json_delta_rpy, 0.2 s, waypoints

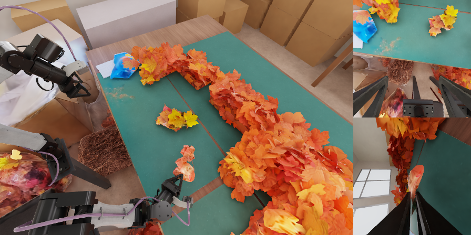R 428 -284 119, 91 31 -26, -21 -19 -96, 9. L 281 222 319, 48 0 -88, 3 -100 1, 90. Camera 323 -406 838, 31 44 -84, 81 -58 0

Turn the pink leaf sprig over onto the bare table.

{"right": {"position": {"x": -10.0, "y": -22.5, "z": 20.4}, "rotation": {"roll": -4.3, "pitch": -4.1, "yaw": -4.3}, "grip": 0.04}}
